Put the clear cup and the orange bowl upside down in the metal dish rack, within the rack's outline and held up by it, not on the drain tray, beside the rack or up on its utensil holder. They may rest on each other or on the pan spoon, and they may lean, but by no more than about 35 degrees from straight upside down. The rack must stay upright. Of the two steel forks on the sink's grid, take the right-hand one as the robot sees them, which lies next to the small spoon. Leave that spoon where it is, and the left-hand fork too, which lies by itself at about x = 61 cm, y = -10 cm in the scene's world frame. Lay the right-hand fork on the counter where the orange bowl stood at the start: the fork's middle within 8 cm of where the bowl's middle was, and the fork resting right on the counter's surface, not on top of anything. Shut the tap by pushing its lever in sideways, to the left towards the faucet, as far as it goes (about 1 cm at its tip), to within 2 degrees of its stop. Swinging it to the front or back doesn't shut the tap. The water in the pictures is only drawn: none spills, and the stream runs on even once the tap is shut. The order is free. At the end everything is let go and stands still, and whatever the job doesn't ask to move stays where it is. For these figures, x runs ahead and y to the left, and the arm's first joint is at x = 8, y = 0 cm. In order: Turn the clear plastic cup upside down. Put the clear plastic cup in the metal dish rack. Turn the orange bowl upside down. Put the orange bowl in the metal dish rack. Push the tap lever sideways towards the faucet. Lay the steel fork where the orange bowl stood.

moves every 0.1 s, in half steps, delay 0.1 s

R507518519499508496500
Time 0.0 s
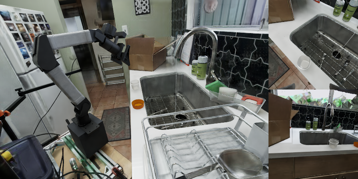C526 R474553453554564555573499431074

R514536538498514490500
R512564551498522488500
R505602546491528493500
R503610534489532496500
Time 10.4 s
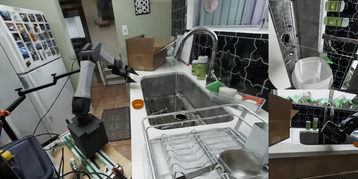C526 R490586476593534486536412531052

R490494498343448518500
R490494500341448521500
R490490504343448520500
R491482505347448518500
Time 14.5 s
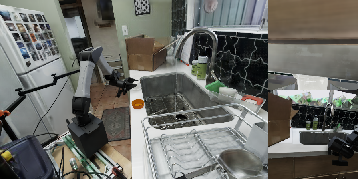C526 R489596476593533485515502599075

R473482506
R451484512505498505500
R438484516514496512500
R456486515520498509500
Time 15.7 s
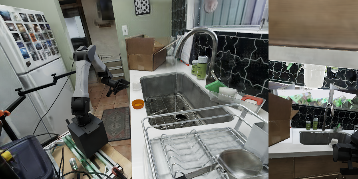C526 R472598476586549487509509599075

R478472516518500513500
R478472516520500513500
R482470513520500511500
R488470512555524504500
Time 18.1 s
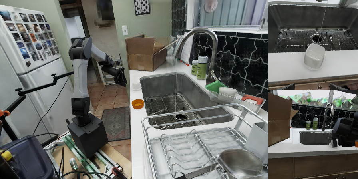C526 R467598478583555492495493400075

R505480495512506502500
R504480497510504500500
R501488496
hold
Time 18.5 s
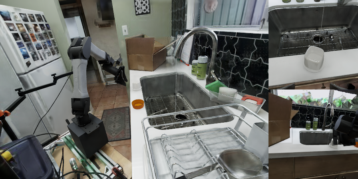C526 R468595478583556493492499400075

R498504498
hold
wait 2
R524510496
R547516493
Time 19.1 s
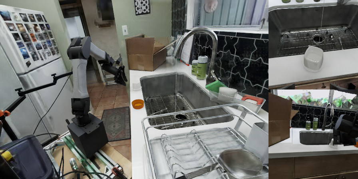C526 R468595478583556494492500400075

R565522486
R564522480490498502500
R542518485488494504500
R533518489486492504500
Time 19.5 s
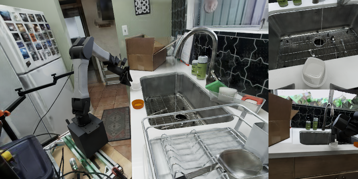C526 R479597477583555493489503401075

R527518494488492504500
R527518494490494504500
R517520491490496504500
R515520494490496504500
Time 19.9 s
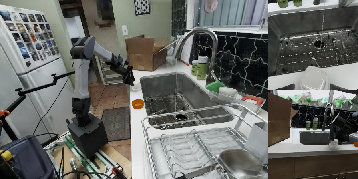C526 R484596476583556494491502400075

R514522496490496504500
R517520495490498502500
R519522495492498501500
R520522499492498501500
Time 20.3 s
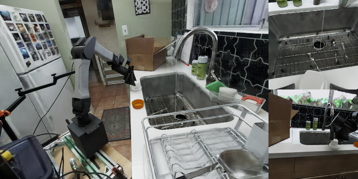C526 R486596476583556494491502400075

R518524497492498503500
R510526496490498504500
R506526501492498503500
R503524504492496503500
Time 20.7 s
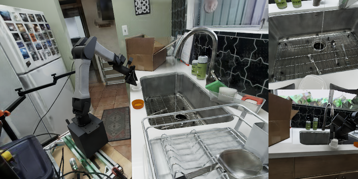C526 R488596475583556494491502400075

R503524504492498503500
R502524502492498501500
R504524501492498501500
R505518503494498501500
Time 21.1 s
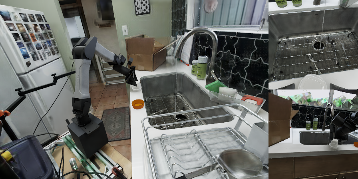C526 R487599475582557493492499400075

R502506502
R505498503
R505494505
R503494504
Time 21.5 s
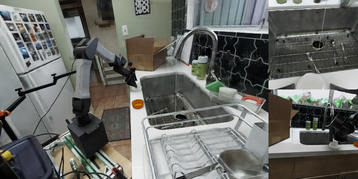C526 R487600475582557493493497400075

R503494504
R503496504
R503496504
hold
hold
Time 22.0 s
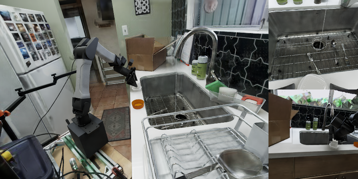C526 R488599475582557493493498400075

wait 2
R500500498500500500495
R500502498500500500495
R500500498500500500490
R500502498500500500490
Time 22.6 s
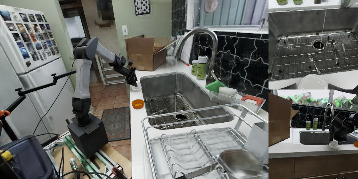C526 R488599476582556493493499400063

R500502498498500500490
R500502498498500500490
R500502498498500500495
R498502498498500500490
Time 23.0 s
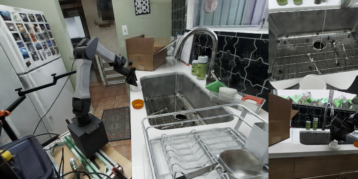C526 R488599476582556493493499400054

R498502498498500500495
R500502498500500500495
R501468494500500500495
R502436490498500500505
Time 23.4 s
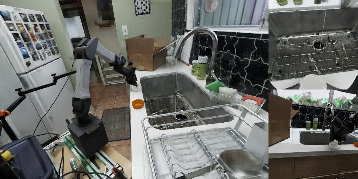C526 R488599474582557492493496400054

R516410459502498500500
R531386437511496494500
R534392418511494492500
R527422411505492495500
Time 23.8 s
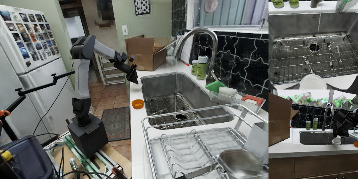C526 R493586466583555492491499400054

R515462415498488500500
R500488437495488505500
R503486439497486505500
R509474438502486500500
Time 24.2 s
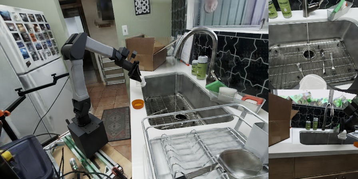C526 R497583454583555492493497400054

R512466423504488499500
R507470440502490500500
R505474444502488500500
R507478440502486500500
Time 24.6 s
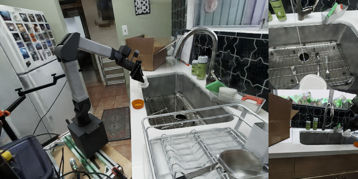C526 R501579443584554494494498400054

R509476426500486500500
R505474443502488498500
R504474449502486498500
R505478444502484500500
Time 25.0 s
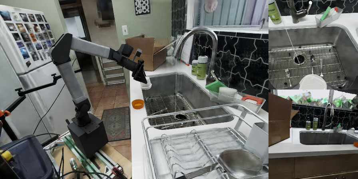C526 R504576431584554496496498400054

R510476432502484500500
R506478448502486498500
R503478453502484498500
R504480449502484498500
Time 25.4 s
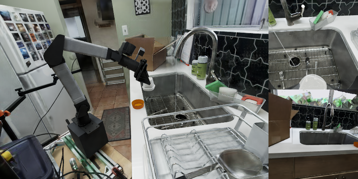C526 R508573420584555497498498400054

R510476436504484497500
R505478453503486495500
R506476459503484495500
R507472454503482495500
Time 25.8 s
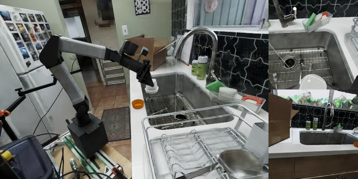C526 R511571408583555498499498400054

R513468441503484493500
R510464458503486491500
R515456463503482491500
R520448458502482490500
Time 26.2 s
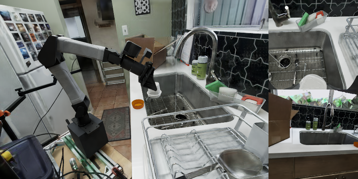C526 R513571397582557500501498400054

R527444441502484488500
R520458460501486492500
R521470464501484496500
R526472459502482498500
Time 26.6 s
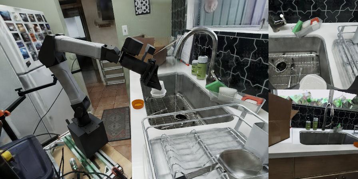C526 R517565386584554502503499400054

R532466444501484496500
R526468459501486494500
R522468462501486492500
R523470454501486494500
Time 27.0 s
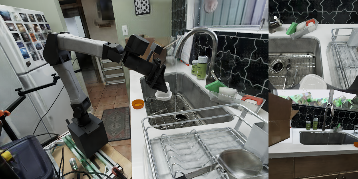C526 R522563376584554504506499400054

R527470439501488494500
R521472454501490494500
R518476457501488492500
R517476451501488492500
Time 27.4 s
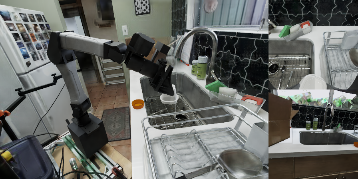C526 R525561364584554506507500400054

R520476436501490492500
R515478451499492494500
R513480453499492494500
R514480447501492492500
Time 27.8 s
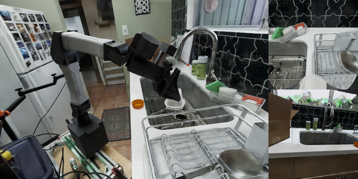C526 R527561353585553506507500400054

R516482435501492492500
R510486448501494494500
R506494450499492494500
R508500448499490494500
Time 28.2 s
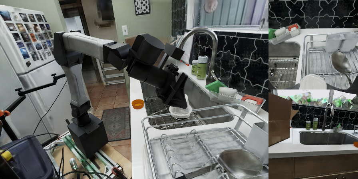C526 R529561341585552505506501400054

R509504438499490494500
R504504451499492496500
R503524469498488498500
R505540481498482500500
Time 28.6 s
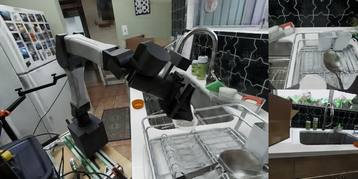C526 R529565330585552506506501400054

R509556480498478502500
R508542487498482500500
R503542493496484501500
R507536505496484499500
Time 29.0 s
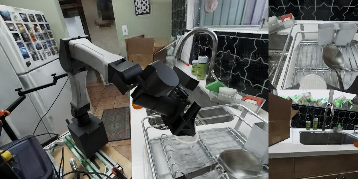C526 R529576327582556512514502401054

R507542509498484500500
R506550511498486502500
R502540512500488502500
R500534512500492500500
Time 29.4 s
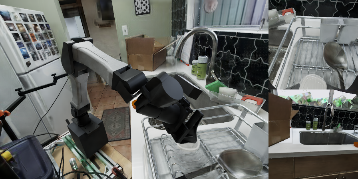C526 R530582327581557516519500402054

R498532514502492500500
R497536517504494501500
R497536517504494501500
R494534515504496501500
